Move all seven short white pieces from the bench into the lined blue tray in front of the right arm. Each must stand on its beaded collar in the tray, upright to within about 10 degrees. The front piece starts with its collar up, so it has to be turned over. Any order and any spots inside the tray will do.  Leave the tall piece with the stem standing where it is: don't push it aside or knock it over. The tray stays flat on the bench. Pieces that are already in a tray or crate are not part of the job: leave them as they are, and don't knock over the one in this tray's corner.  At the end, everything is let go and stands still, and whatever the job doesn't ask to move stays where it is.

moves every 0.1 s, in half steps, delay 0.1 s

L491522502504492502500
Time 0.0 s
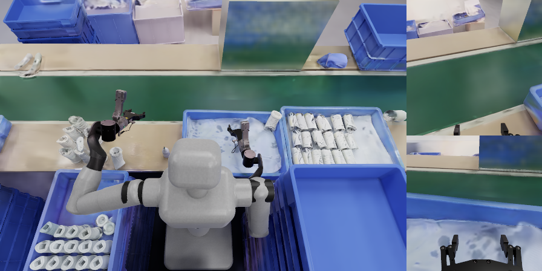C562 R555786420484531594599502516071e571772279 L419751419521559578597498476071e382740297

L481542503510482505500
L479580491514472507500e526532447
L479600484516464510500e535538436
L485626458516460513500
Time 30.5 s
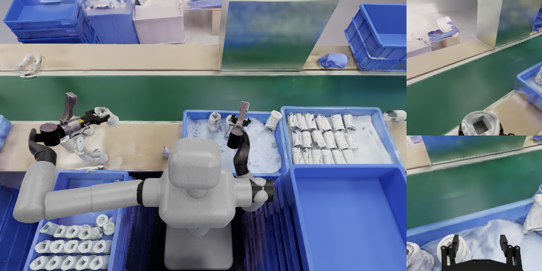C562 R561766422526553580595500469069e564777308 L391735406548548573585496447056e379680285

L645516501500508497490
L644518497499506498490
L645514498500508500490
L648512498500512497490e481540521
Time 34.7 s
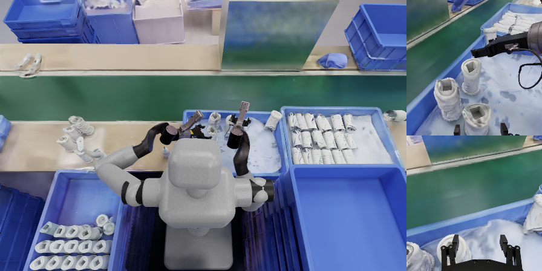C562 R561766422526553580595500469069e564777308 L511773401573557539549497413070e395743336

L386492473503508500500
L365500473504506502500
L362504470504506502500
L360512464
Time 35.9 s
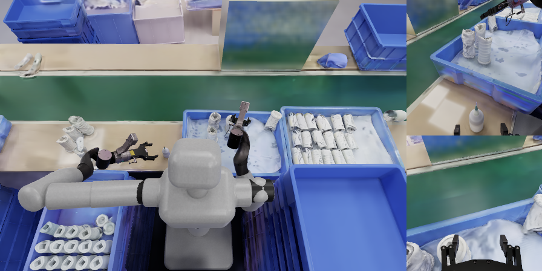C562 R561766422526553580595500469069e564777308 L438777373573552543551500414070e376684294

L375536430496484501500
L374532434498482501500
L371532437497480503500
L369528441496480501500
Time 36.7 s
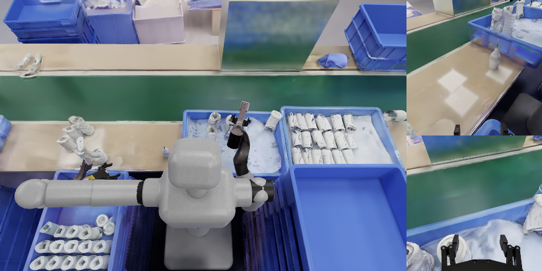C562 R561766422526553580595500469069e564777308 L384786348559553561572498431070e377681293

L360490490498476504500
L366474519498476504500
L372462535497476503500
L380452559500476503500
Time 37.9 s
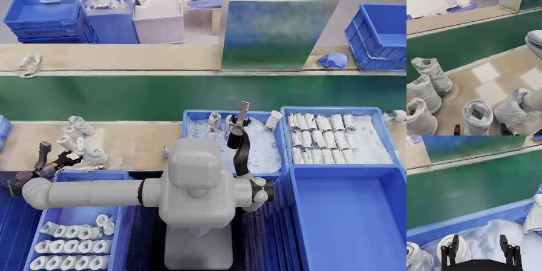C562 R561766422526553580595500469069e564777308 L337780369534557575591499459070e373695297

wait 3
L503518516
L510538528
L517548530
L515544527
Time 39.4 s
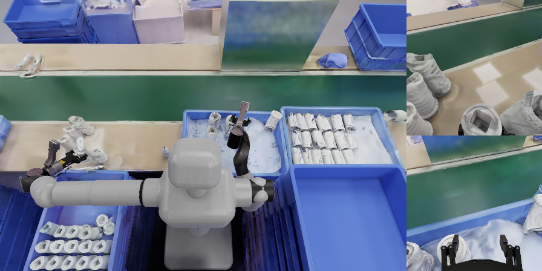C562 R561766422526553580595500469069e564777308 L339789376533557575592499460057e373702299

hold
hold
hold
L498488520499496498490
L495476538500492500490
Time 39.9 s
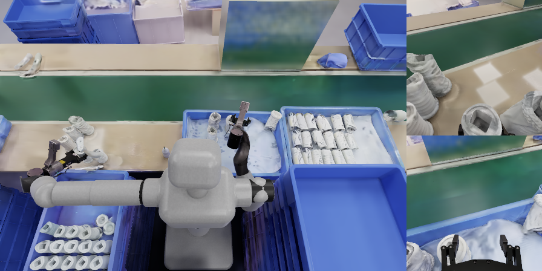C562 R561766422526553580595500469069e564777308 L339789376533557575592499461057e373702299

L504460576503496500490
L511452600503502500490
L534442621506512500490
L551442622506520500490
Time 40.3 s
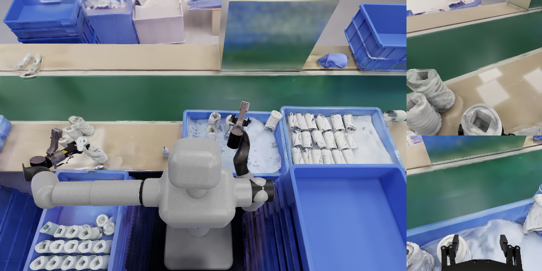C562 R561766422526553580595500469069e564777308 L341784390533560573592498460057e373703300

L569438619507524499490
L580438613507528499490
L597440593506530498490
L610438580506530498490
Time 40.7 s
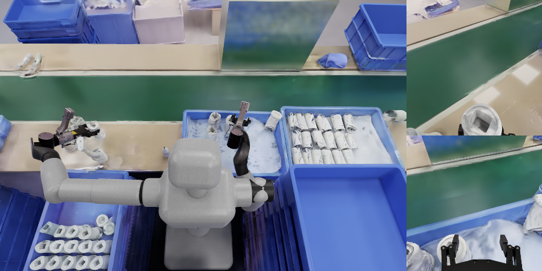C562 R561766422526553580595500469069e564777308 L359774412548560564581498442057e373712308

L622444554504532499490
L630446542506532498490
L632454520504528499490
L636458506504526499490
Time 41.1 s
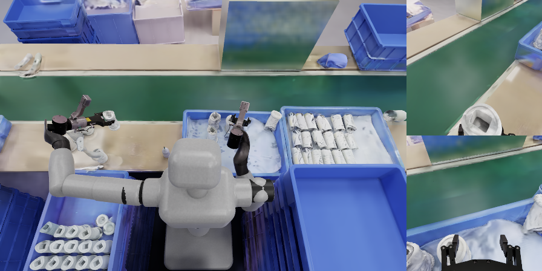C562 R561766422526553580595500469069e564777308 L384766420561559553567498426057e374714312

L634462489502524499490
L634464481502524499490
L633466474502522499490
L632468470503520497490
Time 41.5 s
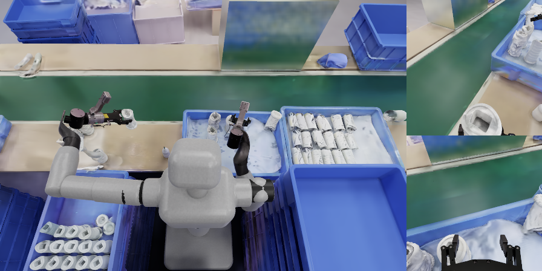C562 R561766422526553580595500469069e564777308 L411760416569559542554498416057e373712310

L632472467503518497490
L631474466502518499490
L633478466502518499490
L635478467502516499490
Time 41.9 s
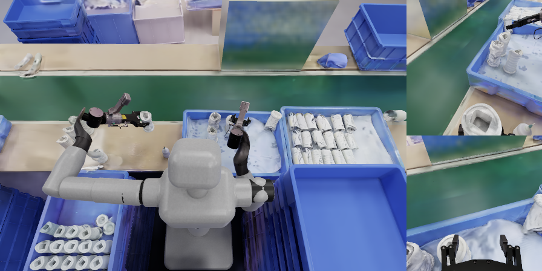C562 R561766422526553580595500469069e564777308 L433757411573559535545498411057e373711310

L638482465500514497490
L638484468503512497490e509540529
L638492465503510497490e514550535
L637500460500508497490
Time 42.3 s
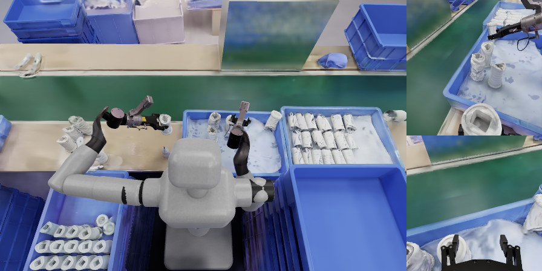C562 R561766422526553580595500469069e564777308 L463754404575559530537499407057e375718316

L634508455500508497490
L636512453502508496490
L634522447499506496490
L632528446
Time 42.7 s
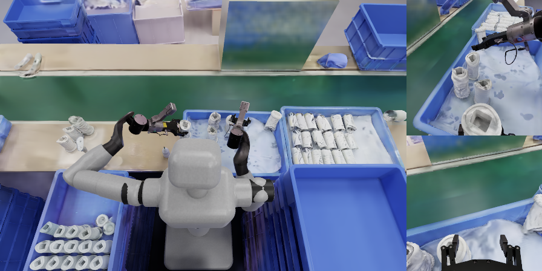C562 R561766422526553580595500469069e564777308 L486757397576558528535500406057e380727324

L628534444
L627538443
L612544447
L598546454e566570520
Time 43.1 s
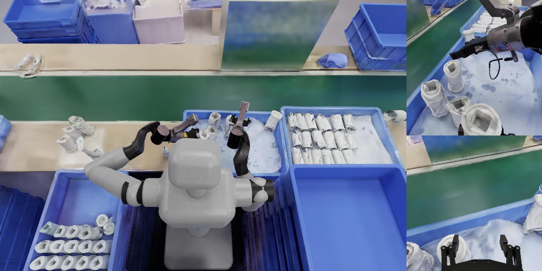C562 R561766422526553580595500469069e564777308 L510765388577558528534499406057e391741333

L561550470
L534554482
L512562495
L505564496
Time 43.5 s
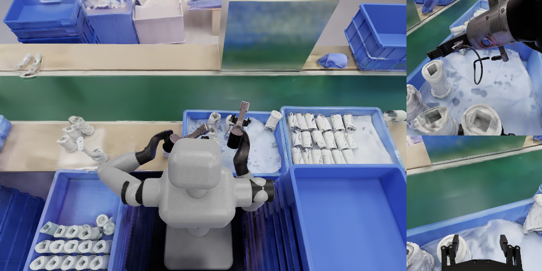C562 R561766422526553580595500469069e564777308 L521777383578557527533499406057e399750334

L500552497
L499538498
L500516500500500500515
L498506501500498500515
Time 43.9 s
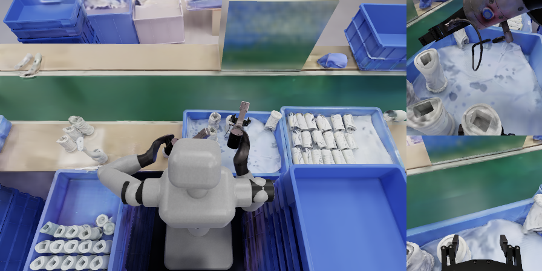C562 R561766422526553580595500469069e564777308 L521784382578557526533499406057e399751333

L498504501500498500513
hold
hold
hold
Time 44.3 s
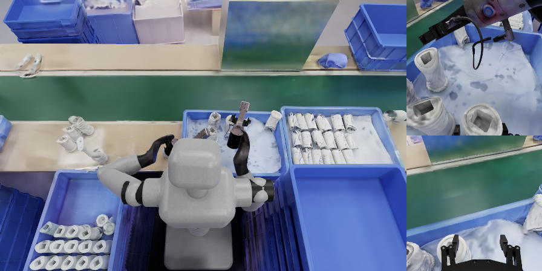C562 R561766422526553580595500469069e564777308 L521785383578557527534499406070e398751332

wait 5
L488482495
L475464492
L469454492
L471456493
L460464489500506497500
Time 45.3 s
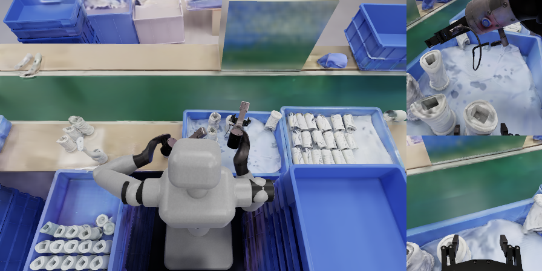C562 R561766422526553580595500469069e564777308 L517779381577557527534498406070e394748330

L448470489502512496500
L419476485503518495500
L398478479505524493500
L377488478503522495500
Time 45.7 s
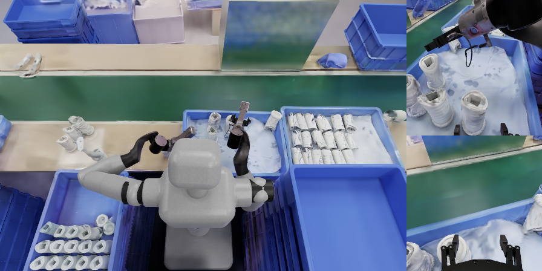C562 R561766422526553580595500469069e564777308 L502772375584552515519498402070e382733321

L368494478500522494500
L363504474500510497500
L363510474500496497500
L367516466499488498500
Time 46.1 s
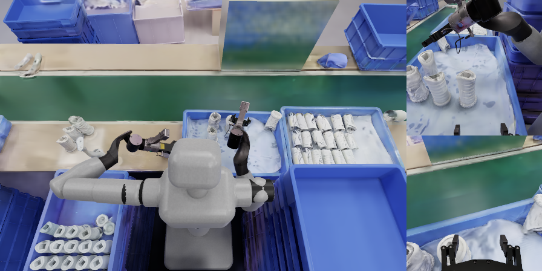C562 R561766422526553580595500469069e564777308 L480770370588547508510499400070e374714308

L367522463496482501500
L367524460496476501500
L367526460496474501500
L369528459496470501500e526406484
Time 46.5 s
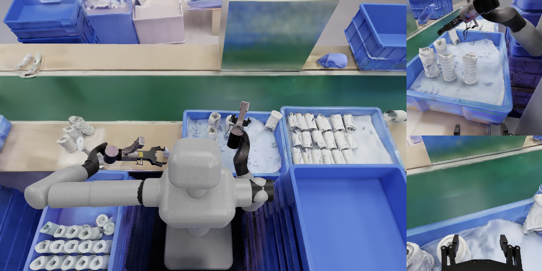C562 R561766422526553580595500469069e564777308 L451773362587545521525498403070e375689296

L370526461497466503500e525424492
L369530456494464502500
L370528458494462502500
L368528462495462504500
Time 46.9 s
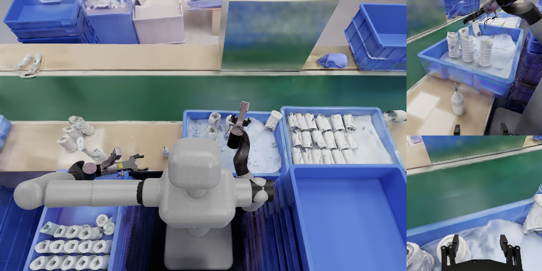C562 R561766422526553580595500469069e564777308 L425778355579545541548497412070e379678294

L367526463497462503500
L366524469498462501500
L368524470497462500500
L370522479498462501500
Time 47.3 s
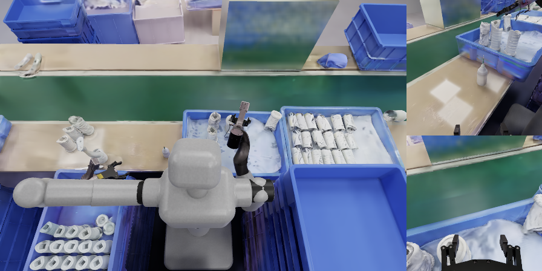C562 R561766422526553580595500469069e564777308 L398781350564546562571497429070e379678293

L369518485498462501500e492528481
L368512496498462501500e492530475
L367506507501462502500
L371500520504464502500
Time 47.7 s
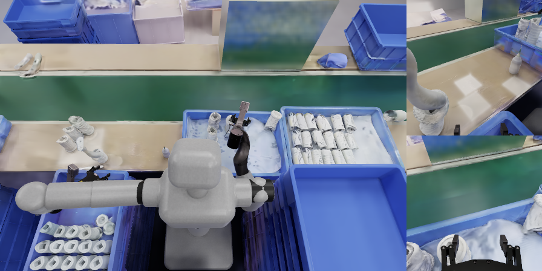C562 R561766422526553580595500469069e564777308 L374783348547546575586497449070e377682291

L373498529504464502500
L377492544504466505500
L382486552504468505500
L386480567505468503500
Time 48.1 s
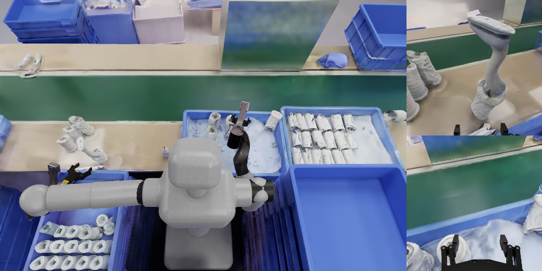C562 R561766422526553580595500469069e564777308 L348783354524546586596499473070e376687291

L389480573505470503500
L392484580507472505500
L393488585507472505500
L409500585505476503500
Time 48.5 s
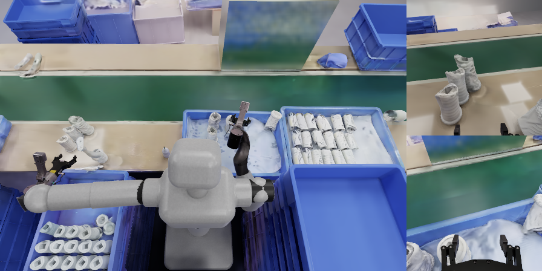C562 R561766422526553580595500469069e564777308 L324780368503544590600503495070e374693293

L422508584505478503500
L452520570504488502500
L477526556503494500500
L492518531
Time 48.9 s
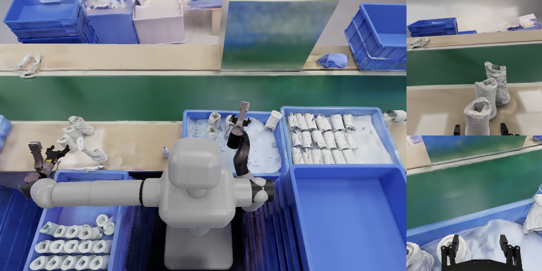C562 R561766422526553580595500469069e564777308 L311782382491542590600505508070e373703299

L499504514
L500498503
L501498504
L503498503
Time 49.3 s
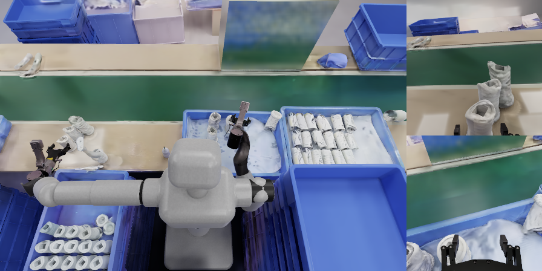C562 R561766422526553580595500469069e564777308 L310784385490541590599505509070e373707301

L503498503
L503500503
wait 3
L500518516
L499534533
L498542538
L496536535
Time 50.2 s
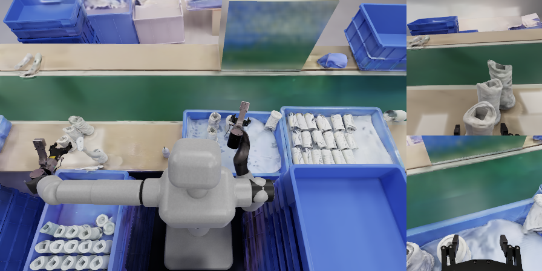C562 R561766422526553580595500469069e564777308 L310789390491542590600505508070e373712304

L495522525
L496510517
L495500507500500500460
L498498501500500500460
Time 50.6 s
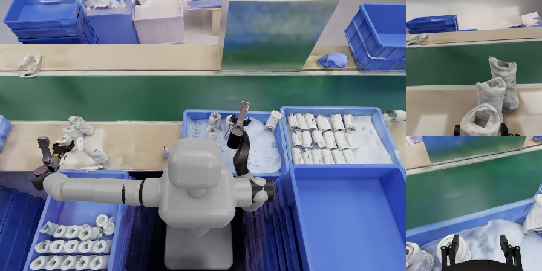C562 R561766422526553580595500469069e564777308 L310792393491542590600504508059e374717308

L497498500500500500460
L498500501500500500460
L497498500501500502460
L500498500501500502460
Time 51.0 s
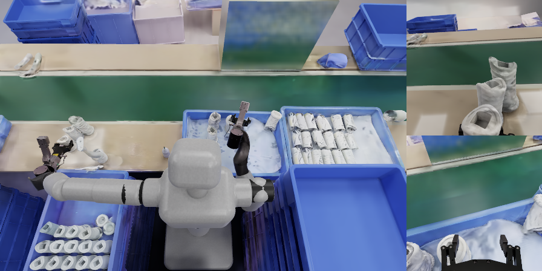C562 R561766422526553580595500469069e564777308 L310792393491542590600504508055e374718308

hold
hold
hold
L498478491
L498458486
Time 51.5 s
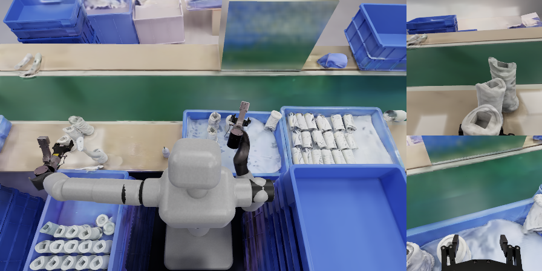C562 R561766422526553580595500469069e564777308 L310792393491542590600504508055e374715307

L497444484
L502446487500502500490
L514432491500508500490
L523416493500512500490
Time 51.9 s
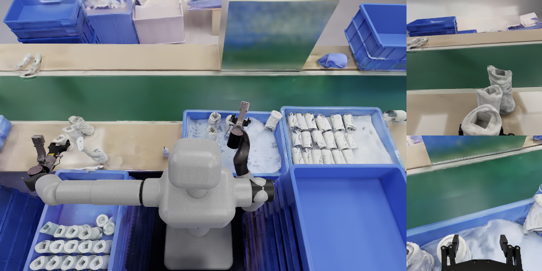C562 R561766422526553580595500469069e564777308 L311781389493543590600505505055e373706300

L532390494500518500490
L540374495500524500490
L555370503501528502490
L569378510501530502490
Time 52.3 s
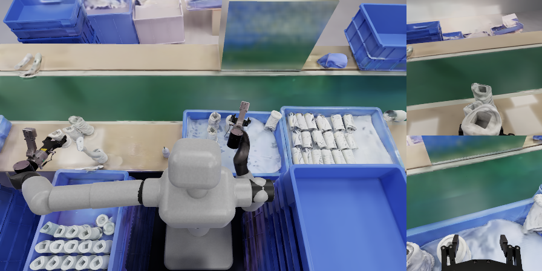C562 R561766422526553580595500469069e564777308 L320759388508545589599505489055e374695292

L590400526503534500490
L603414536503536500490
L617436545502536499490e506476498
L619446548503536500490e502484506
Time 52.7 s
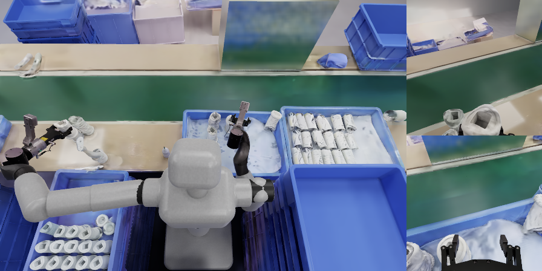C562 R561766422526553580595500469069e564777308 L340742394530544585593505465055e376689289

L625466549500538500490
L626472553502536499490
L630478555503534497490
L632482551503534497490
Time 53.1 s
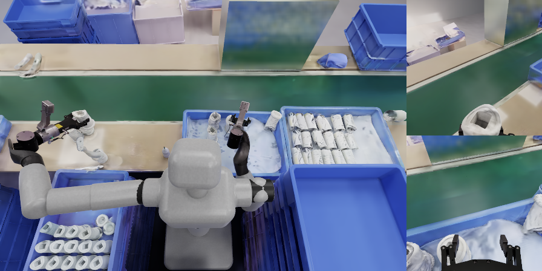C562 R561766422526553580595500469069e564777308 L361737403547544576583505445055e375689291

L634488547503534497490
L635492543503532497490
L636498537503530497490
L636500534503530497490
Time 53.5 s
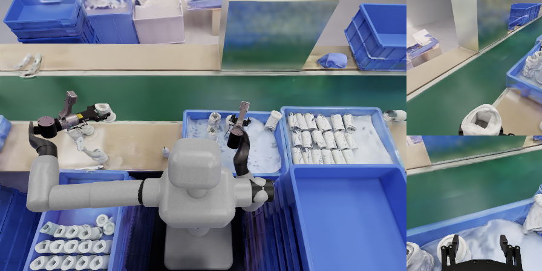C562 R561766422526553580595500469069e564777308 L387736412564544564569504428055e374696296

L638502530502528499490
L641502528503526497490
L641506522503526497490
L640512518503524497490
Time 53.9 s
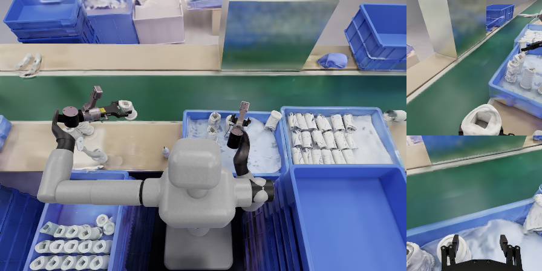C562 R561766422526553580595500469069e564777308 L417739418575544549553504415055e373709306

L641514515503522497490
L640518510502522499490e522572560
L640524508502522499490e529574565
L640522508500520497490
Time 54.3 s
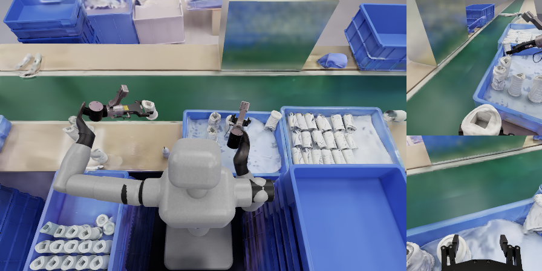C562 R561766422526553580595500469069e564777308 L444744420582543538540505408055e377722318

L637526507502520499490
L638526509502520499490
L637534507500520497490
L636536509500520497490
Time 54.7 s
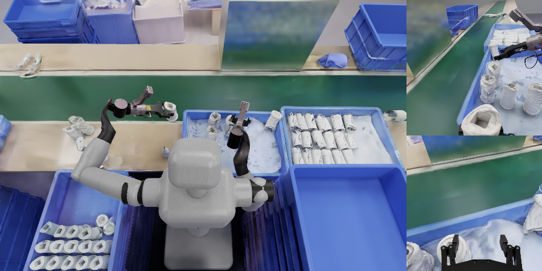C562 R561766422526553580595500469069e564777308 L471751422586543527528504404055e386733331

L626546509502518499490
L618550510502516499490
L598568511500512497490
L584580513500510497490
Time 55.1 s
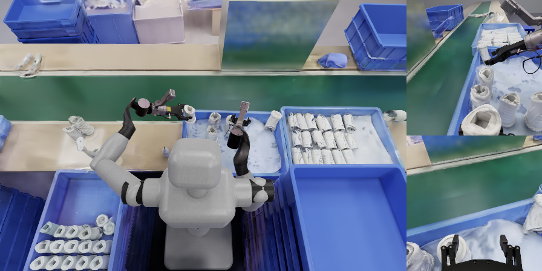C562 R561766422526553580595500469069e564777308 L494762425589542518517505402055e397741342

L555590509499508498490
L537590503
L515584503
L507574499
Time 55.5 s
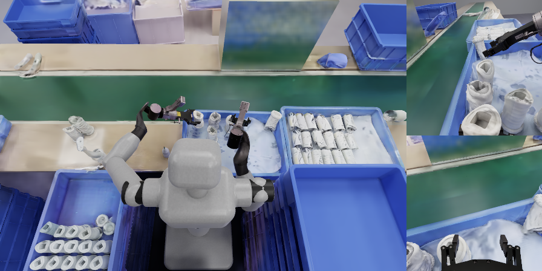C562 R561766422526553580595500469069e564777308 L501780426590542514514505401055e406746346

L502552499
L503536497
L504514499502500499516
L504504499500500500516
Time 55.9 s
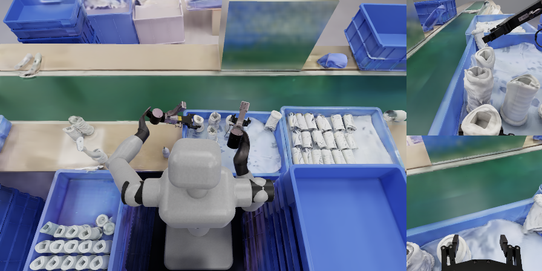C562 R561766422526553580595500469069e564777308 L501787426590542514514504401055e408749346

L503500500500502500514
hold
hold
hold
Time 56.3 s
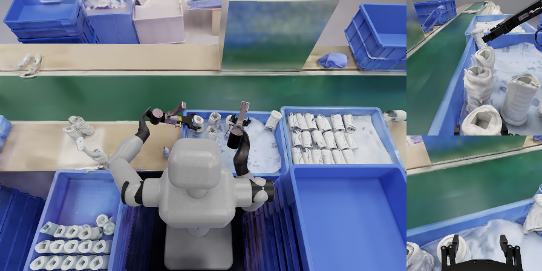C562 R561766422526553580595500469069e564777308 L501788426590542514514504401070e408749346

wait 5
L483484496
L466468494
L455460496
L455460496
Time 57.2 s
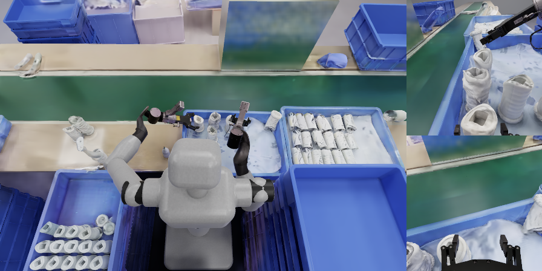C562 R561766422526553580595500469069e564777308 L498784425590542513513504401070e405747345

L439462496500494503500
L423464499500492506500
L397464498499490508500
L378460498499488508500
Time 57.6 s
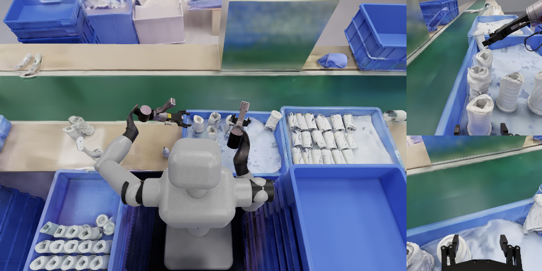C562 R561766422526553580595500469069e564777308 L485777424588544516516504401070e397743340

L364458500498484510500
L362462498498484510500
L362466498498482510500
L361468500498480510500
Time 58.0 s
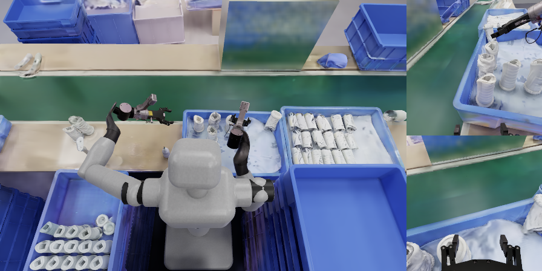C562 R561766422526553580595500469069e564777308 L455768424582551525527505404070e385733330

L360474498496480508500
L358476499497478505500
L357482501497474505500
L355484502495472504500
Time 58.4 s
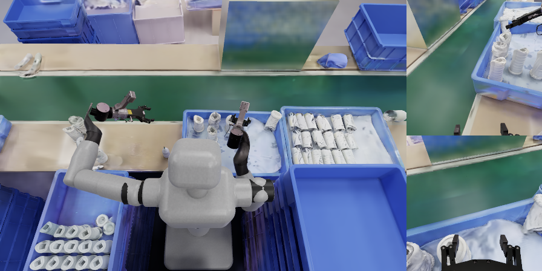C562 R561766422526553580595500469069e564777308 L431763424576554535539504408070e379725322

L355488499497472503500
L357490501498470501500
L355494499496468501500
L356496496497468500500
